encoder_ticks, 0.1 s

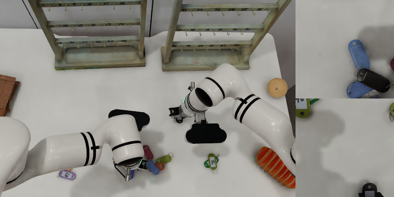R joints 62 101 -142 -47 72 59 218, 417 -140 26, 13 7 -99, -3 100 7, 21. L joints -73 -117 158 58 -71 -60 -68, 265 11 16, -1 0 -100, -15 -99 1, 37. Camera 151 3 866, 36 -5 -93, -2 -100 4
2750,3197,432,1516,2869,2720,4528,21,1219,721,3841,2702,1241,1369,1277,37

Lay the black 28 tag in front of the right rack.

2750,3197,432,1516,2869,2720,4528,16,1220,717,3843,2698,1243,1372,1278,37
